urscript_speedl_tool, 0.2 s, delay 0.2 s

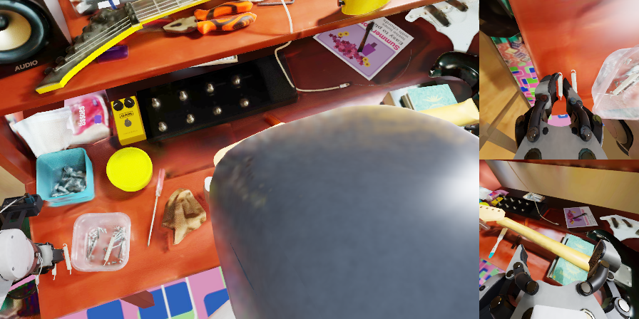R 415 732 424, -61 28 74, 77 1 63, 121. L -385 919 172, -2 98 19, 99 -1 16, 6. Camera 931, 0 92 39, 100 0 0

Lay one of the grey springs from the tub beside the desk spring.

speedl(in_tool([0.000, 0.000, 0.000, 0.00, 0.00, 0.00]), a=5) # right
rq_move(0) # right
speedl(in_tool([0.003, 0.000, -0.008, 0.00, 0.00, 0.00]), a=5) # left
rq_move(210) # left
